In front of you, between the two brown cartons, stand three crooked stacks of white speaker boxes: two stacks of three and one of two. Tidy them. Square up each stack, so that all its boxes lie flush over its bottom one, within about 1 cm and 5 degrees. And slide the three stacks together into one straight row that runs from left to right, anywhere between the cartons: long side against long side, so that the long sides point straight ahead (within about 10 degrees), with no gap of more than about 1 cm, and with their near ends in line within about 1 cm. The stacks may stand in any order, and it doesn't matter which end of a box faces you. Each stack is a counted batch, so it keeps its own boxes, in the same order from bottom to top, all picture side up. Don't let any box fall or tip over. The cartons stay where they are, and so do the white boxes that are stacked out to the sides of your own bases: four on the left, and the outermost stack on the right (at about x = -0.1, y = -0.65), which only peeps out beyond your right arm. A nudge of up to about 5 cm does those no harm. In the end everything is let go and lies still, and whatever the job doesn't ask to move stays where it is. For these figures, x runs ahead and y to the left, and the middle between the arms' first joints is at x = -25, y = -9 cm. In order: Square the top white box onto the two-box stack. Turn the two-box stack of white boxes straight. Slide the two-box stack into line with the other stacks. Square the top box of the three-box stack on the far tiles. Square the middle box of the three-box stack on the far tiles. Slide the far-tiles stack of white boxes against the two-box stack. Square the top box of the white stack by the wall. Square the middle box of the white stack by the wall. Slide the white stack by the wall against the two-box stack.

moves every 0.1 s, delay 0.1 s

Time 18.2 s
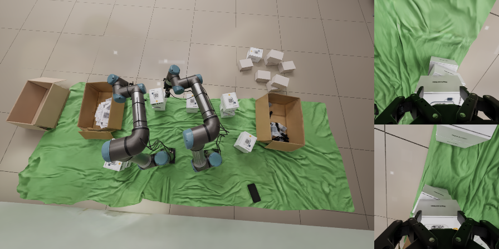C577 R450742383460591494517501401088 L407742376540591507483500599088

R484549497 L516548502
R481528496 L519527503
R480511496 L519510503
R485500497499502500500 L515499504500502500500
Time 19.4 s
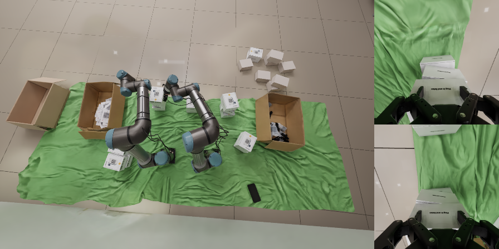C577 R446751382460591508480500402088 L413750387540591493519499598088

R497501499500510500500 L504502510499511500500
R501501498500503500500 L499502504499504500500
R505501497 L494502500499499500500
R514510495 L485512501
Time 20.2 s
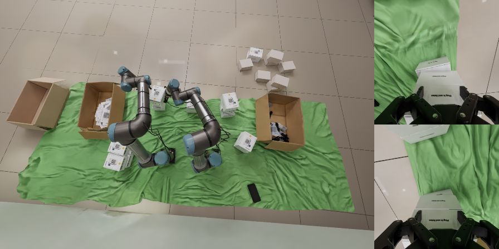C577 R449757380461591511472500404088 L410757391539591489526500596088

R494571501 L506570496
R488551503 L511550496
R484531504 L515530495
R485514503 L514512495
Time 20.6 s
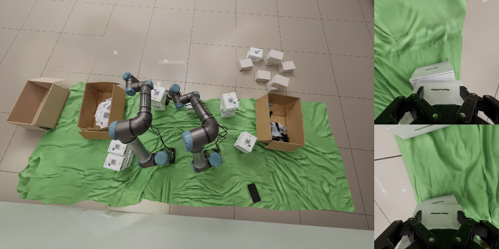C577 R448771381461591511472500404088 L412772390539591489526500596088

R487502503 L512501496
R488495504500495500500 L504493494500496500500
R488492503500491500500 L496489491500493500500
R482494504500482500500 L485492484500484500500
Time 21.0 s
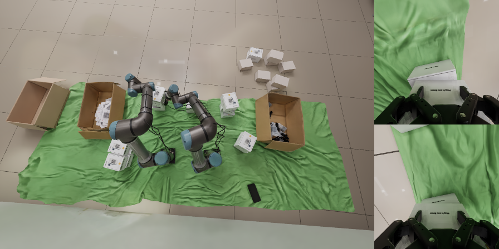C577 R445772382461592511474500404088 L414772389539591490525500597088

R475496506500475501500 L477495477500476499500
R475498505500475501500 L477497477500475499500
R476500505500477501500 L480499479500477499500
R484502502500486501500 L489500487500486499500
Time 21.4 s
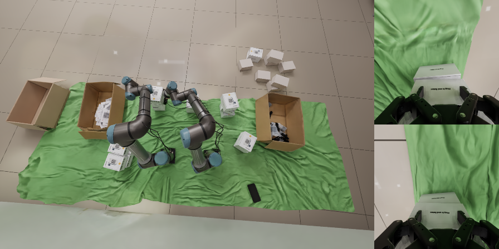C577 R441771383460592503492500400088 L408771385540592497507500600088

R491503500500494501500 L497502494500494500500
R505502499 L491501499
R517501498 L483500500
R518501498 L482499501
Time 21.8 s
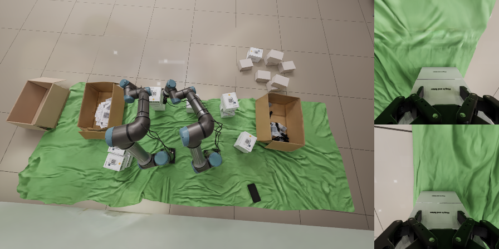C577 R440771383459591501497500400088 L406771384540591499502500600088

R518500500 L483500500
R510500500 L490501499
R503500500 L496501499
hold
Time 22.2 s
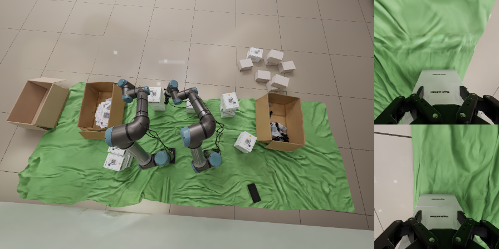C577 R444771383459591501497500400088 L403771384540591499502500600088

hold
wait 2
R502489500 L499511499500501505500
R506478500 L499522499500501511500
R519449499 L499543499501500518500
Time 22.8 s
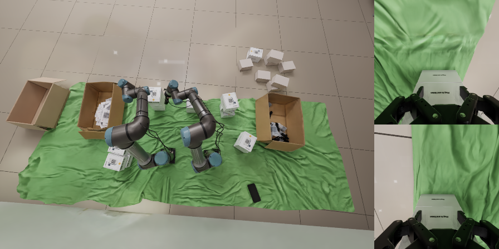C577 R443771383459591501497500400088 L403772384539592499503500600088

R531422498 L500560499501500524500
R554401495 L504561500501500519500
R574387493 L509557500500500511500
R588398492 L511537500500500505500
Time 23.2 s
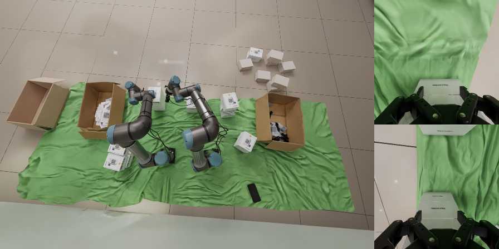C577 R452752382459591501497500400088 L403786384523597500503500600088

R597413492 L511517500500500500500
R596446493 L514505500500501499500
R593473494 L517499501500502499500
R591493493 L532498502500506499500
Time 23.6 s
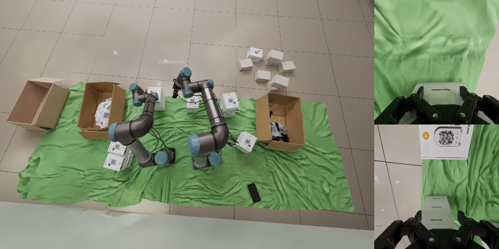C577 R475733381459591502497500400088 L406790384522598499503500600088

R590503493 L546498502500509499500
R589505493 L561498501500510499500
R589504493 L571498500500511500500
R589503492 L574499497500509500500
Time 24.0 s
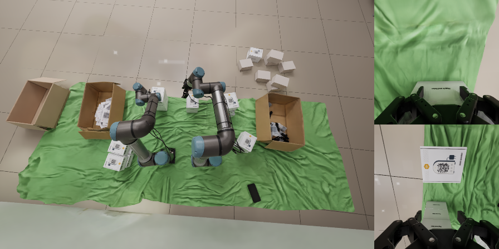C577 R496733379459591501497500400088 L417790384522597498510500599088

R589502492 L575499495500507500500
R589501492 L573499493500504500500
R589501492 L572499491
R589500492 L572499489500500499500
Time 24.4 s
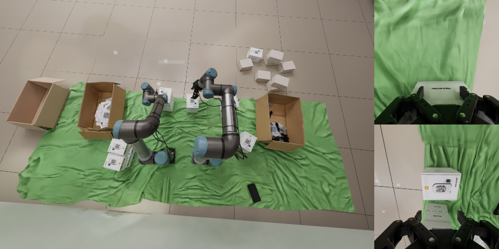C577 R517733377459591502497500400088 L434790383522598496515500599088

R589500492 L572499488500498499500
R579500493 L571498488500495499500
R570501495 L571498487500493499500
R547501496 L568498488500491500500
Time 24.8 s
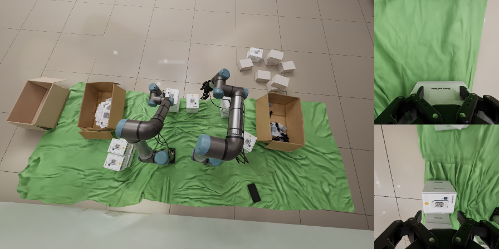C577 R538733376459591502497500400088 L451790380522597497513500599088

R528501498 L566498488500490500500
R512500499 L553499491501491500500
R501500500 L540499494501492500500
R498500500 L522499497501495500500
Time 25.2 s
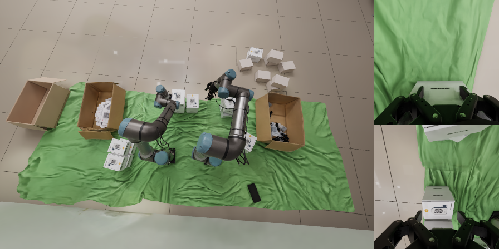C577 R544734375459591501497500400088 L465790377522598499505500600088

R498500500 L509499499
L502498500
L499498501
L488498501
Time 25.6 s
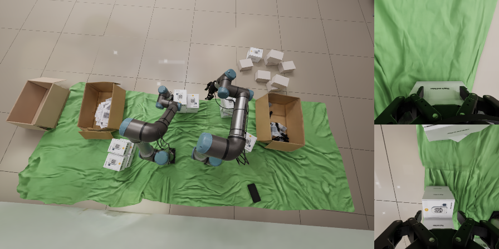C577 R543733375459591501497500400088 L467790377522598499503500600088

L478499501
L481499501
L488498501
L495498501
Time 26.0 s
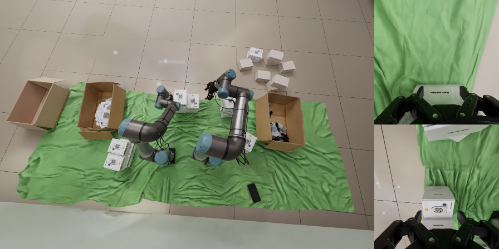C577 R543733375459591501497500400088 L463790377522598499503500600088

L499498501
hold
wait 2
R505500500 L496488500500501499500
R510500500 L493478500
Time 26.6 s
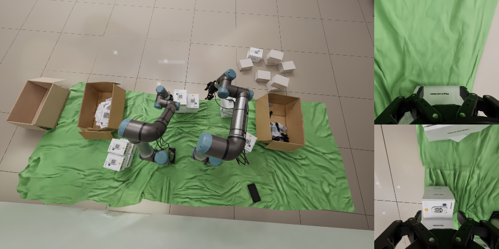C577 R543733375459591501497500400088 L463790377522597500503500600088

R525500499 L492449499
R538500498500498500500 L492423498
R552499497 L495397497
R561499497500496500500 L497378496
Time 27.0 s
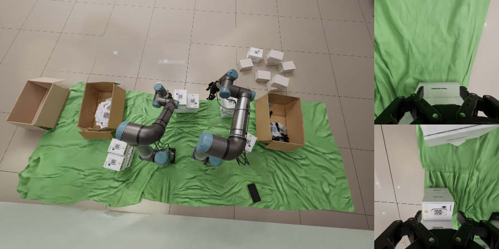C577 R550733375459591501498500400088 L461777377523597499504500600088

R565500497500496500500 L505372495
R565500497500496500500 L512372494499500500500
R564501497500496500500 L539389492497498499500
R564501497500496500500 L563407491495497498500
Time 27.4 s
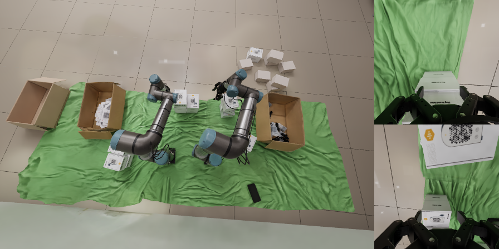C577 R565733374459591500501500400088 L463746377523597499503500600088

R563501497500496500500 L594440487493496496500
R563501497500496500500 L617468485492495495500
R563500497500496500500 L628489483492494494500
R563500496500496500500 L632503483491494494500
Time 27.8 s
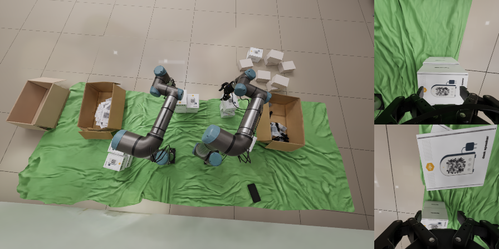C577 R580733373459591499504500400088 L486732374526596495500506600088

R563500496500496500500 L631507483491494494500
R563500496499496500500 L630506484492494494500
R562501496499496500500 L629504484492494494500
R562501496500496500500 L628503484492494494500
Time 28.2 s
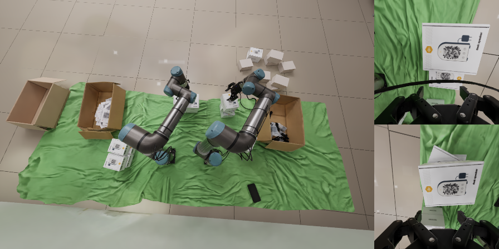C577 R595733372459591497508500400088 L517733369532594489495513599088

R562501496500496500500 L628502484492493494500
R562501497500496500500 L628502484492493494500
R563501497500496500500 L628502484492493494500
R563502496500496500500 L628502484492493494500
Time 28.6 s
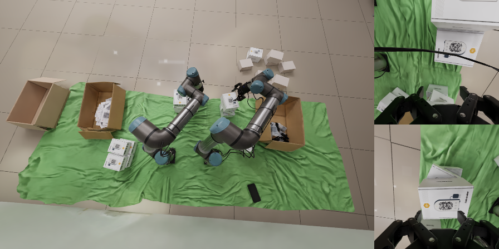C577 R610733370459591496511500401088 L547733366537592485491519598088

R561505496500496500500 L623501485493494494500
R559508496500497500500 L619499486493494494500
R547509497 L595499489495495495500
R536510499 L573498493496496496500
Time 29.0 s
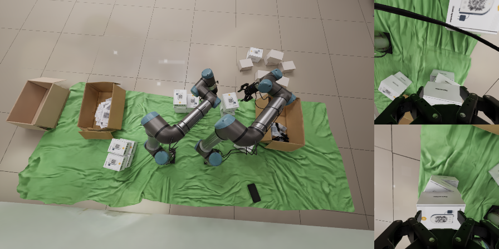C577 R624734369460591494514500401088 L576733362543589482487526596088

R520507500 L542499496498498498500
R507504501 L517501499
R501502501 L503502501
R498501501 L497502501
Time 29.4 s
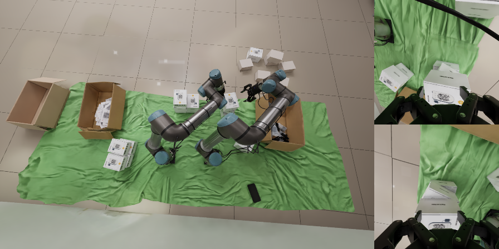C577 R628736369460591494515500401088 L586732361544588481486527595088

R498500501 L496503501
R498500501 L497503501
L498502500
hold
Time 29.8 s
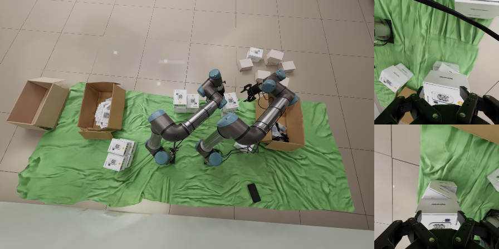C577 R628736369460591494515500401088 L585732361544588481486528595088

hold
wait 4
R500509500 L500510501505500501500
R500518499 L499521501509500502500
R499537499 L499542501518500504500
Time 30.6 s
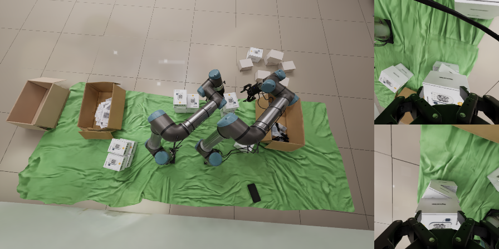C577 R628737369460591494515500401088 L585734362544588483485526596088

R498553499 L499559501526499505500
R493554498 L504562502527499505500
R489552498 L510559503526500504500
R484534497 L516538504516500503500
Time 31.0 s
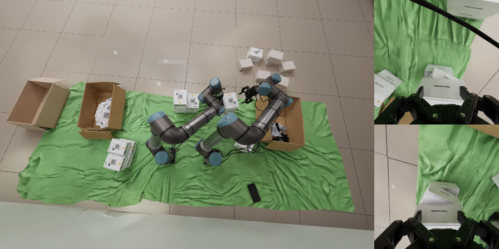C577 R627748369460591494515500401088 L585747362541591501485506599088

R480517497 L521518504508500501500
R483503497 L518505503
R487495498 L515499502499500500500
R495493496500506500500 L512494505499506500500
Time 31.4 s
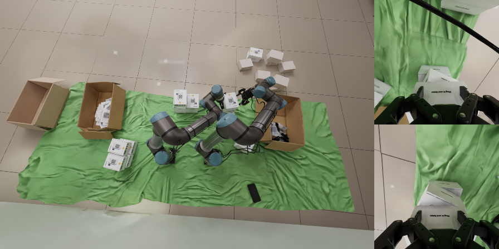C577 R623752368460591494515500401088 L589752363540591508485498599088

R502493493500511500500 L510494508498512500500
R509495487500523500500 L512496515499524500500
R513498482500533501500 L516498521499534499500
R513499479500539501500 L520499524500540499500
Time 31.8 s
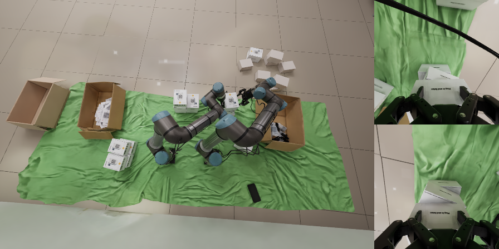C577 R624751366460592499503500400088 L591751365540592501497500600088

R513500478500542501500 L522499525500543499500
R509500482500535501500 L520500520500536499500
R505500486500528501500 L518500515500528499500
R502501493500516501500 L512501508500516500500
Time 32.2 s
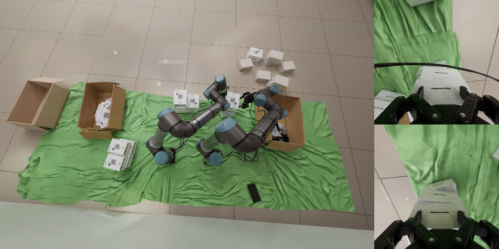C577 R627751362461591512471500404088 L596750371539591489529499596088

R500502497500506500500 L506503502499506500500
R506502498 L497503501
R511502497 L489503502
R516516495 L484516503
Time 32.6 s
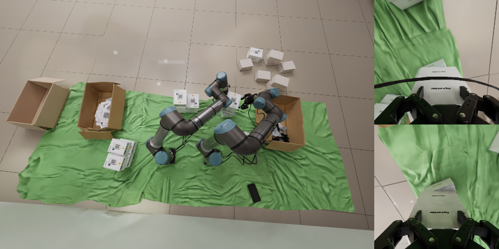C577 R627751361462591514465500406088 L596751372538591486535500594088

R520529494 L481528505
R513550495 L487549503
R504569497 L495567501
R497569500 L503568499
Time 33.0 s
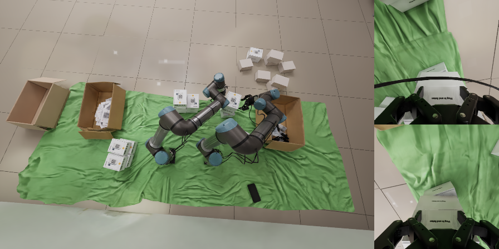C577 R631759360462591514466500406088 L593758373538591486534500594088

R492564502 L508566497
R488542504 L513543495
R485521505 L516522494
R487506505 L514508495
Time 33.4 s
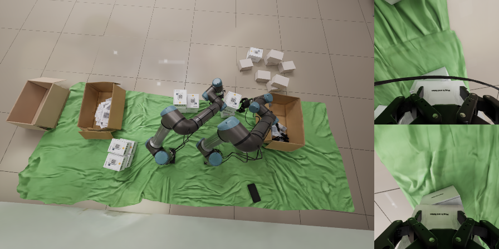C577 R629772360462591514466500406088 L595772372539591486534500594088

R490498504 L511499496
R496494503500494501500 L508494493500494500500
R500491502500489500500 L504493488500489500500
R503493502500479501500 L504495477500479500500
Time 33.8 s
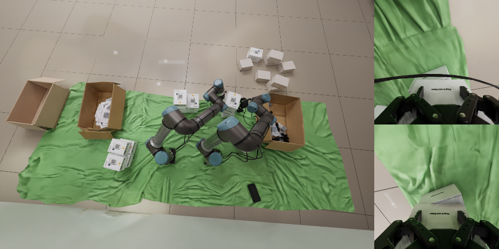C577 R627772361462591513468500405088 L596772371538591487532500595088

R505497502500470501500 L504496467500470499500
R505500502500465501500 L505497462500466499500
R505501502500463501500 L507497460500464499500
R502501502500471501500 L507498468500472499500
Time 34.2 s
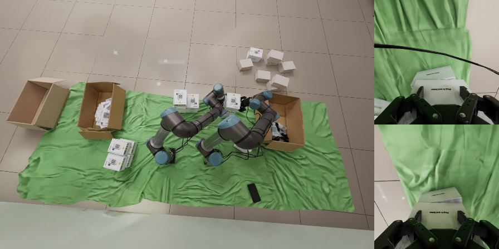C577 R629771361460592504491500400088 L597771364540592496508500600088

R500501502499479501500 L507498477500480499500
R499502501499490501500 L506499488501490499500
R498503501499497501500 L504500496501498499500
R509506501500500500500 L493502498
